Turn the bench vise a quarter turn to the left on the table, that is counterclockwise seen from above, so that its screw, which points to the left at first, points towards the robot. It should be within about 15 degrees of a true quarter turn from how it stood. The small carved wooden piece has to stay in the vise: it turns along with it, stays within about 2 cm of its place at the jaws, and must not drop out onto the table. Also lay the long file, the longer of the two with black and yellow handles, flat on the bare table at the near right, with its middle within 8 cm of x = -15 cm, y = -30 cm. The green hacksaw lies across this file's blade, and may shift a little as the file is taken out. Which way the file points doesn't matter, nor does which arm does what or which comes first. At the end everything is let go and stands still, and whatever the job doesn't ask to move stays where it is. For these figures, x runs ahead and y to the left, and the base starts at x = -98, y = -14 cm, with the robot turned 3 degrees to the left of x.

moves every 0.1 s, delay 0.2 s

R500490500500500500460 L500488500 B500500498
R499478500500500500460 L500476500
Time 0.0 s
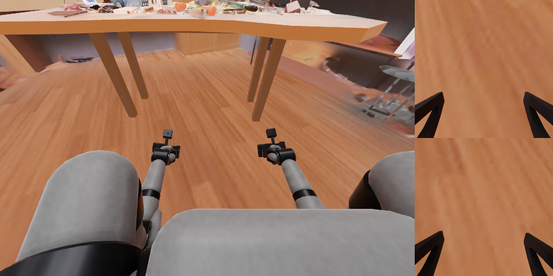C546 R586657386512566574598481501089e576603269 L445658384485567572598521500089e457604268

R498471500500499500474 L500469500500502500500
R498473499500499500494 L500471499500503500500
R499474497 L500472498499504500500
R498475496499499500500 L502472498499505499500
R497475495e499501498 L501470499500506499500
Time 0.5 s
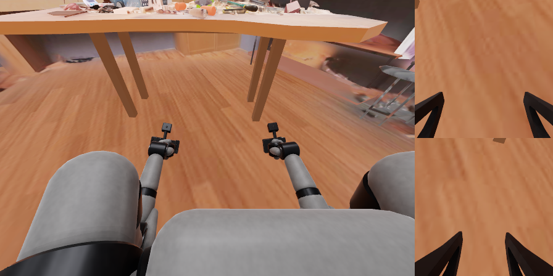C546 R584645386511566574598482502047e577603268 L446645384488568572598521497089e454603267

R497474495499499500500e498501499 L500468500500507500500
R494474494498498500500 L500469500499507500500
R493474494 L502469500499508500500
R492473494498498501500 L503468500499509499500
R491473494498497501500 L502468500499509499500
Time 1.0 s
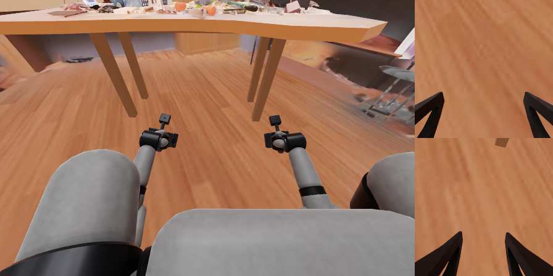C546 R582633382509569572598482505047e578603267 L448631384499569572597519484089e446599267

R491471494499497501500 L502468500500510500500
R491472494499497501500 L504468499499511500500
R490472493498497501500 L504469498498511500500
R490471493498497500500 L503467500499511500500
R489470493498497501500 L504467500499512500500
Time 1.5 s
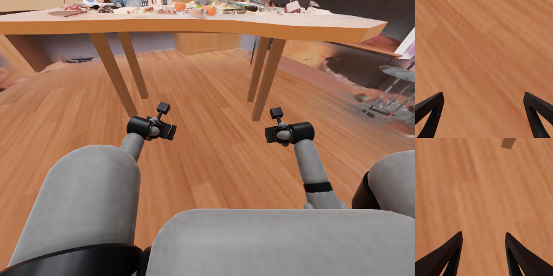C546 R577621378505572569598484510047e580602269 L451617383514571569593516466089e436591269

R488472492498497501500 L504468499499512500500
R488472492498497501500 L504468499499513500500
R487472492498497501500 L505468499499513500500
R486471492498496501500 L505467499499513500500
R493470491498498499500 L505466499499513500500
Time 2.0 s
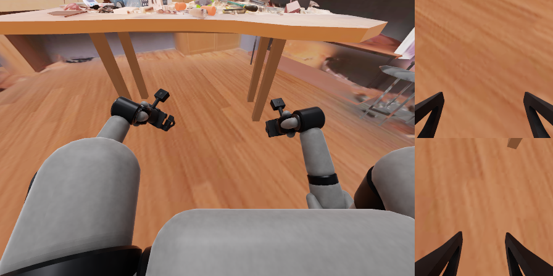C546 R570608374498575566598488516047e583598272 L455602383530572562583513445089e426579272

R497473491496499498500e505469496 L505466499499513501500e490453501
R491472489497497500500e502465493 L505467499498513501500e492448501
R493477492495500499500e495466494 L504477498498508500500
R493478492496500500500e494466494 L502475499498508500500
R494484493495501499500e491467494 L503484498498506500500
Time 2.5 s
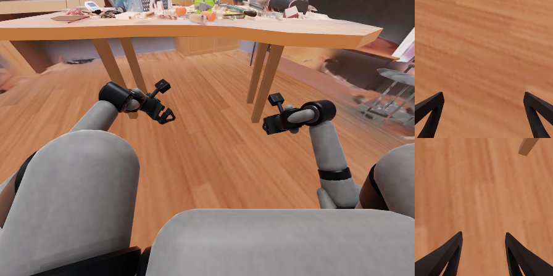C546 R566604370494576565597489522047e587596273 L458595383543573554569512429089e420570274

R491479491494501499500e493466494 L502478498498508501500
R487474490497497501500e496464494 L504469499499511501500
R492479492495500500500e493465494 L501476499499507501500
R491477491494500499500e494465495 L501473501500507501500
R490475489497498500500e497464493 L505471498498511500500
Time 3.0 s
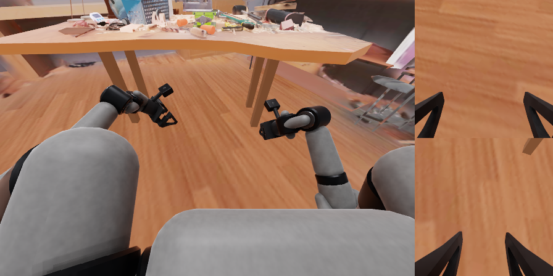C546 R562609367491578562597492525047e586598271 L461599382551574545557509419089e420567274

R492479491495501499500e493465495 L503478498498507500500
R490478491496499499500e494464495 L501471502500507501500
R493483493495501499500e492465496 L502482499499505501500
R492478493494500499500e494464496 L503478498498507501500
R490474491496498500500e497462496 L506469499499511500500
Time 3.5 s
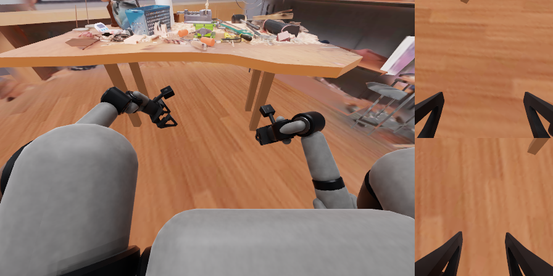C546 R559614364489580559596493527047e585599269 L462603381556575534545507411089e420565276

R492478492495500499500e493464496 L504475500499507500500
R492478491495500499500e493464495 L504472502500506501500
R490474490496498500500e496463495 L507471499499510500500
R493478493495500499500e493464497 L505478499499507500500
R492477492495501499500e493464496 L504472502500506500500
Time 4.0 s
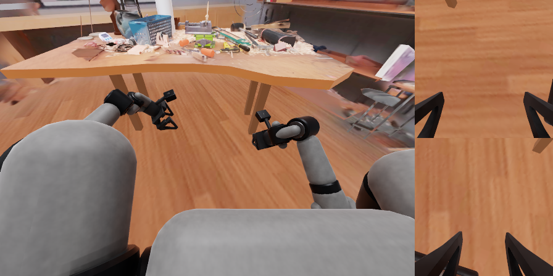C546 R555618361486582555595496530047e584600267 L465607380561576523531504405089e421564279

R491473491495500499500e495463495 L507470499498509500500
R490470491497498500500e497462496 L507465499498511500500
R492476493495500498500e493463497 L504471502501506501500
R493477492494501498500e494463497 L504473501500505501500
R493475492496499500500e495463496 L506473498498507500500
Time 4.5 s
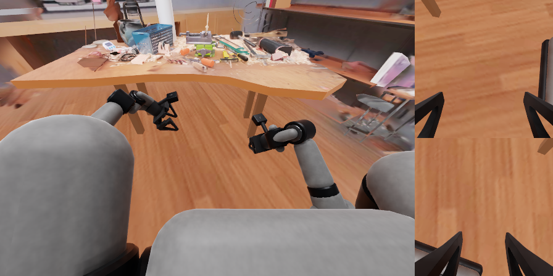C546 R551621358484583553594498533047e584601266 L466606380563577514518504402089e424564283

R494478494495501499500e492463498 L504479499499505500500
R493477494495501498500e492463498 L504472502501505500500e507463507
R493474492495500498500e494463497 L504470500499506500500e507459508
R493468493496500499500e497461497 L504463501499507500500
R494468494498499500500e497461498 L505457502500507500500
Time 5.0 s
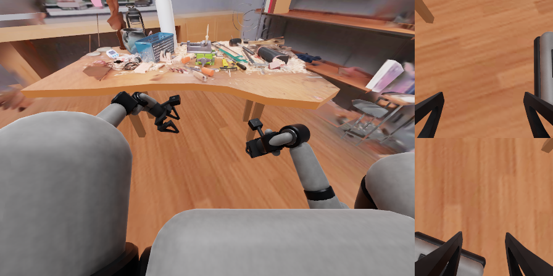C546 R549625355482585549594499535047e583602264 L468612379563578505508501400089e426563285

R494477495496501498500e493463498 L505472501500504500500
R495477495495501498500e493462499 L503476500500503500500
R496473494495501499500e495462498 L503474498499503500500e505461504
R496467495496500499500e497461499 L503468498499503500500e504456505
R497467496497501498500e497461499 L502461501
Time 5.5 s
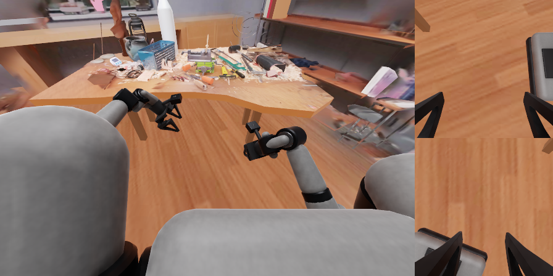C546 R547627353481586547593501536047e582603264 L470611379563578499499500400089e428561288

R499467497497501498500e497461499 L497457505502501500500
R498466497497501498500e497460500 L498461502
R498466498497501498500e497460500 L499463501
R499466498497501498500e497460500 L499462501e500457501
R499466498497501498500e497460500 L499462501e500455501
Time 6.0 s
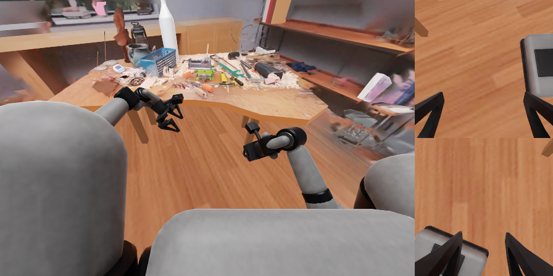C546 R546627353481586547593501536047e582603263 L470609379563578498496500400089e428558290

R499466498497501498500e497460500 L497461502
R499466499497502498500e496460500 L497462502
R499466499497502498500e496460500 L499464500
R499466498497502498500e497460500 L500464499
R499465498497501498500e497460500 L499463500
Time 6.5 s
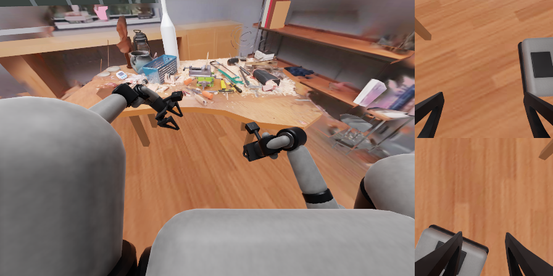C546 R546627353480586547593501536047e582603263 L470606379563578498496500400089e427554290

R499465498497501498500e498460501 L499462500e500458500
R500465499497502497500e497460501 L499462500e500457500
R500467499498501498500e497460501 L498462502
R499475499496502498500e493462501 L497474502
R499485499496502498500e493472501 L498487501
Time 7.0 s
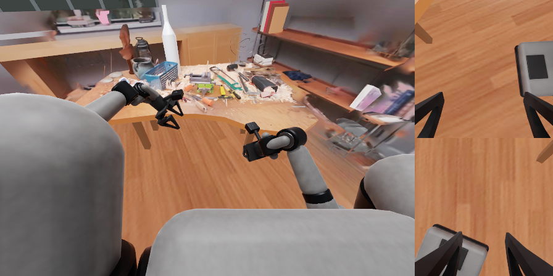C546 R546627352480586547593501537047e582603263 L471604379563578497495500400089e427553290

R499492499497501498500e494482501 L499495500
R498493499 L502499499
R499497499
hold
hold
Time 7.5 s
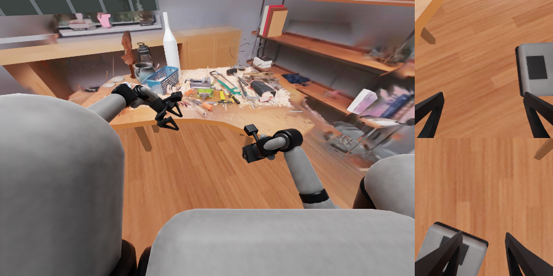C546 R546631353482587545594501535047e581603263 L470607380563577498496501400089e427553291

hold
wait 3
B505500500
B510499500
B515499500
B518499500
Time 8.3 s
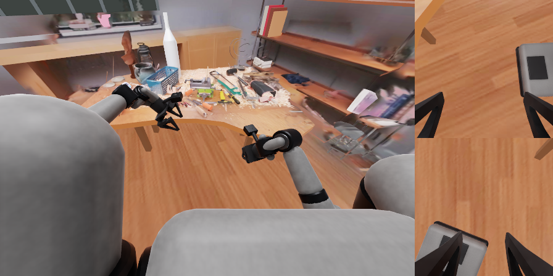C546 R546631352483588545593501535047e581603264 L470608380563577498496501400089e427553291

B519498500
B520498500
B520498500
B520498500
B520497500
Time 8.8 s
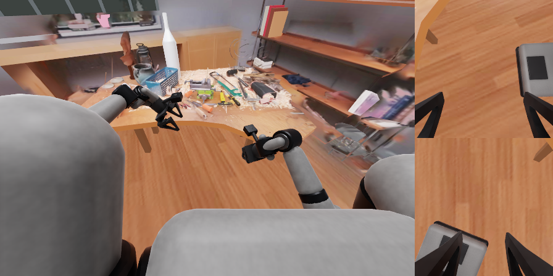C546 R546631352483588545594500535047e581603263 L470608380563577498496501400089e427553291

B519497500
B519497500
B519497500
B519498500
B519498500
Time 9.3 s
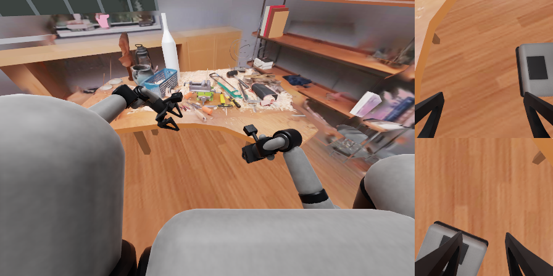C546 R546631352483588545594500535047e581603263 L470608380563577498496500400089e427553291

B520498500
B520497500
B520497500
B520497500
B519497500
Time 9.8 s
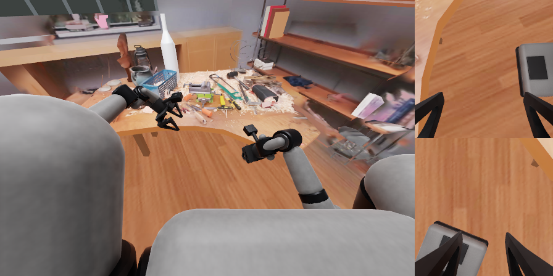C546 R546631352483588545594500535047e581603263 L470608380563577498496500400089e427553291

B519498500
B519498500
B519498500
B520497500
B520497500
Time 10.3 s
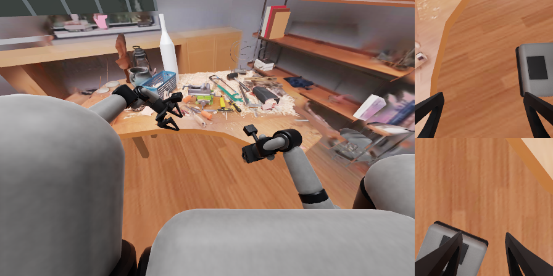C546 R546631352483588545594500535047e581603263 L470608380563577498496500400089e427553291

B520497500
B520497500
B519498500
B519498500
B519498500
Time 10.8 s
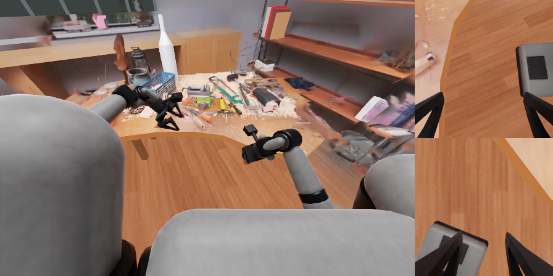C546 R546631352483588545594500535047e581603263 L470608380563577498496500400089e427553291

B519497500
B519497500
B520497500
B520497500
B520498500
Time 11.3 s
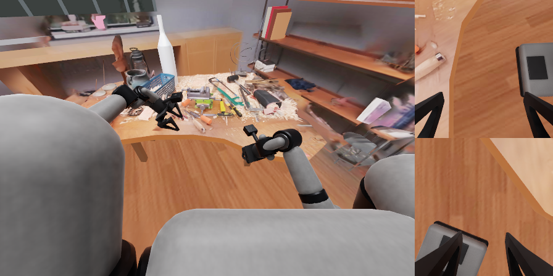C546 R546631352483588545594500535047e581603263 L470608380563577498496500400089e427553291

B520498500
B519498500
B519497500
B519497500
B519497500
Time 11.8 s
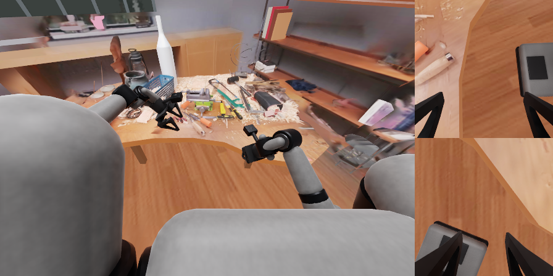C546 R546631352483588545594500535047e581603263 L470608380563577498496500400089e427553291

B519497500
B520498500
B520498500
B520498500
B520497500
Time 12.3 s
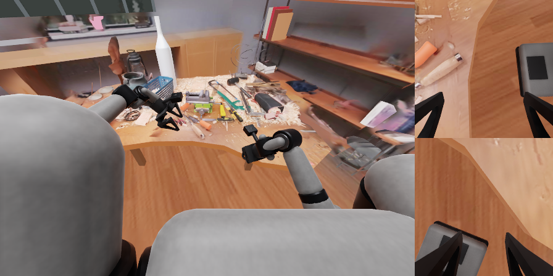C546 R546631352483588545594500535047e581603263 L470608380563577498496500400089e427553291

B519497500
B519497500
B519497500
B519498500
B519498500
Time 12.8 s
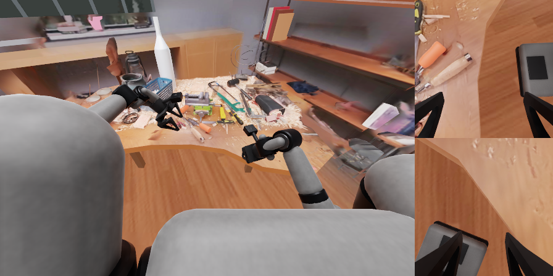C546 R546631352483588545594500535047e581603263 L470608380563577498496500400089e427553291

B520498500
B520497500
B520497500
B520497500
B519497500
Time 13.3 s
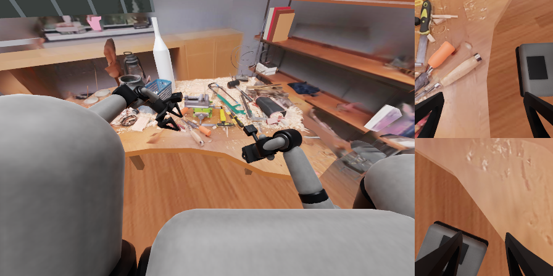C546 R546631352483588545594500535047e581603263 L470608380563577498496500400089e427553291

B519498500
B519498500
B519498500
B519497500
B520497500
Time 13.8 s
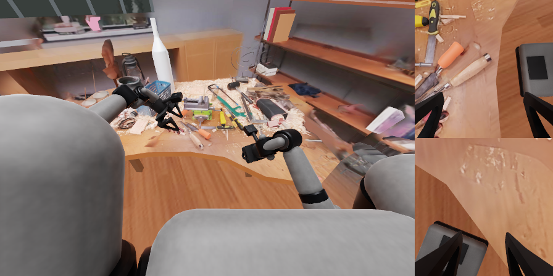C546 R546631352483588545594500535047e581603263 L470608380563577498496500400089e427553291

B520497500
B520498500
B520498500
B519498500
B519497500
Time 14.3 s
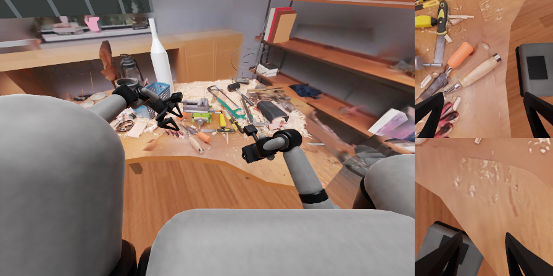C546 R546631352483588545594500535047e581603263 L470608380563577498496500400089e427553291

B519497500
B519497500
B520497500
B520498500
B520498500
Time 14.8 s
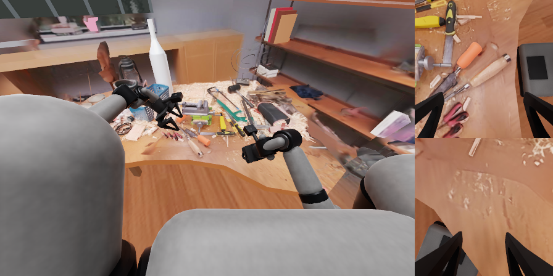C546 R546631352483588545594500535047e581603263 L470608380563577498496500400089e427553291

B519498500
B519497500
B519497500
B519497500
B520497500
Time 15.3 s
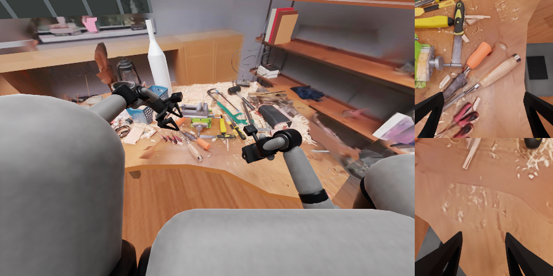C546 R546631352483588545594500535047e581603263 L470608380563577498496500400089e427553291

B520498500
B520498500
B519498500
B519497500
B519497500
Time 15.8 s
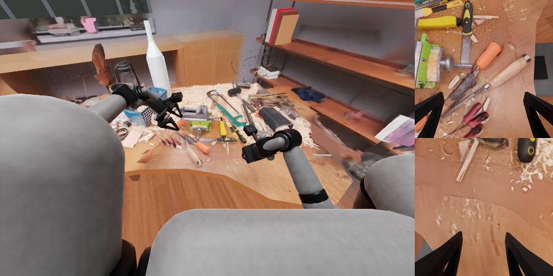C546 R546631352483588545594500535047e581603263 L470608380563577498496500400089e427553291

B519497500
B520497500
B520498500
B520498500
B519498500
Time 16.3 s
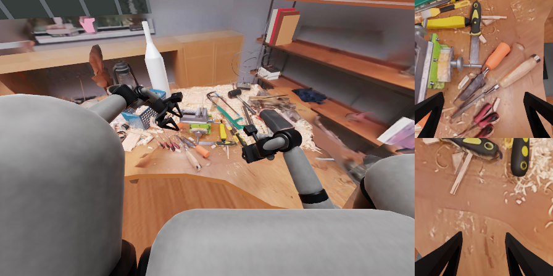C546 R546631352483588545594500535047e581603263 L470608380563577498496500400089e427553291

B519497500
B519497500
B519497500
B520497500
B520497500
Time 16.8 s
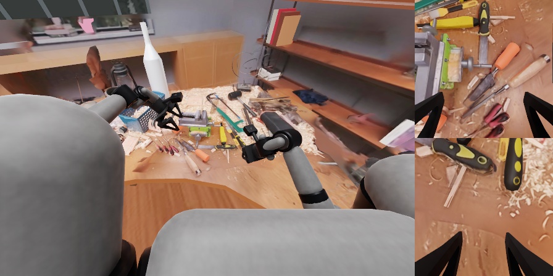C546 R546631352483588545594500535047e581603263 L470608380563577498496500400089e427553291

B520498500
B520498500
B519498500
B519497500
B519497500
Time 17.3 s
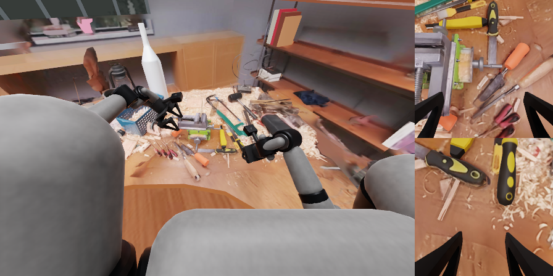C546 R546631352483588545594500535047e581603263 L470608380563577498496500400089e427553291

B519497500
B520497500
B520498500
B520498500
B520498500
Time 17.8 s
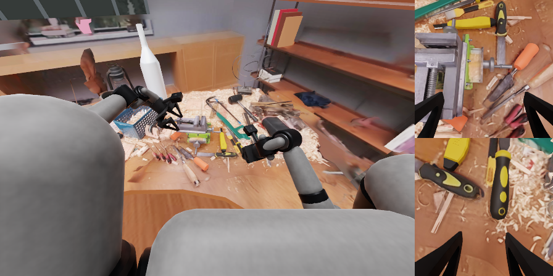C546 R546631352483588545594500535047e581603263 L470608380563577498496500400089e427553291

B519497500
B519497500
B519497500
B519497500
B519498500
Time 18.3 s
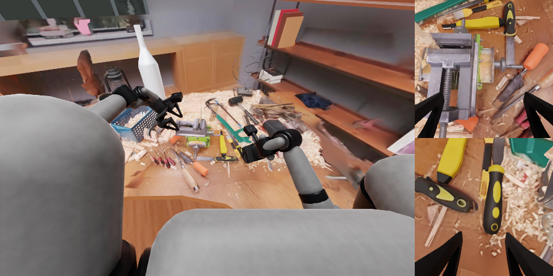C546 R546631352483588545594500535047e581603263 L470608380563577498496500400089e427553291

B519498500
B520498500
B520497500
B520497500
B520497500
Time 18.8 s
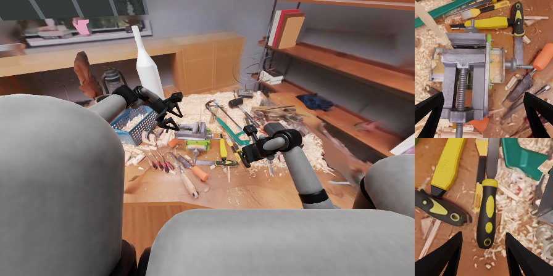C546 R546631352483588545594500535047e581603263 L470608380563577498496500400089e427553291

B519497500
B519498500
B519498500
B519498500
B520498500
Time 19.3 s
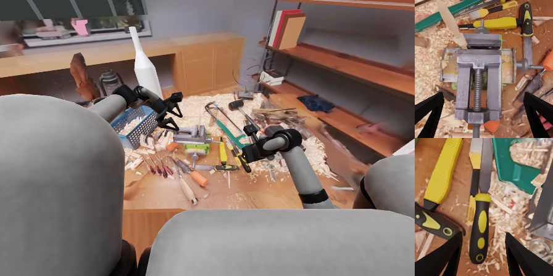C546 R546631352483588545594500535047e581603263 L470608380563577498496500400089e427553291

B520497500
B520497500
B520497500
B519497500
B514498500
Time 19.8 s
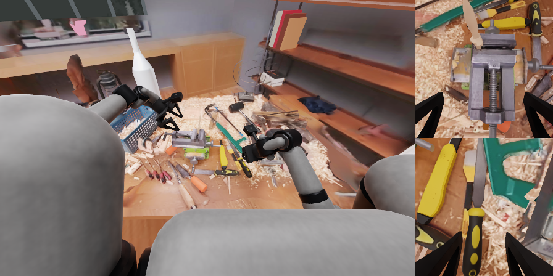C546 R546631352483588545594500535047e581603263 L470608380563577498496500400089e427553290

B509498500
B505499500
hold
hold
hold
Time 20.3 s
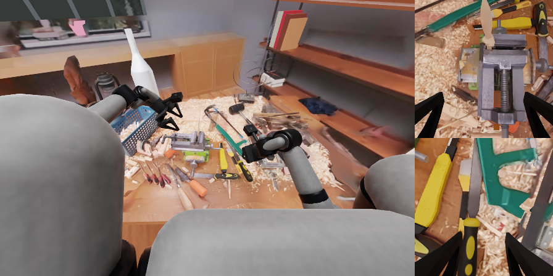C546 R546631352483588545594500535047e580604262 L470608380563577498496500400089e427553290

hold
R497504491500502500500 L505503494
R493508483500505500500 L510507489
R490514480500504500500 L513512484498501501500
R491513486500503501500e486509482 L510512484
R496510492e488510488 L509508488
R495507496 L503505493
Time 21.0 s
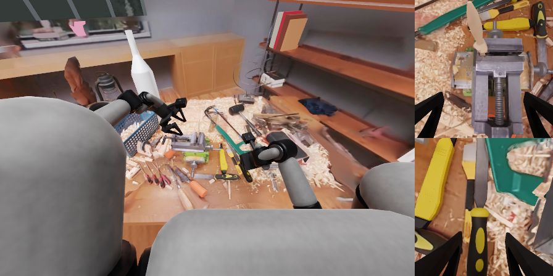C546 R544637346487588546596499530047e575607256 L475613375562578497495500400089e426554289

R495509496 L501507493499500500500
R496509500 L501506494
R496510501 L503506494
R497511500 L503506495
R497510500e494503496 L502506495
